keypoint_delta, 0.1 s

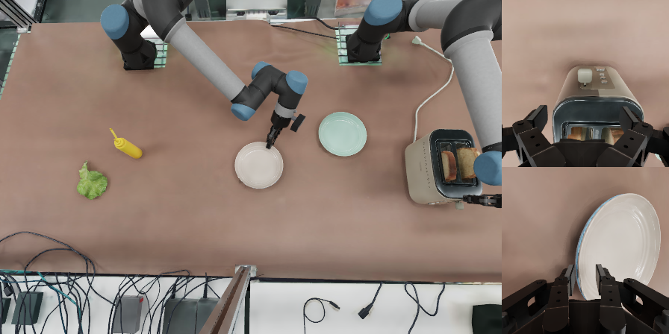R 39 993 357, -29 83 -48, -42 -56 -72, 26. L 682 819 99, 1 98 20, -100 0 5, 85. Camera 1046, -4 97 25, 100 4 0

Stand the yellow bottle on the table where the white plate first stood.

R503484504499497495502502502 L500500500495500500504500500
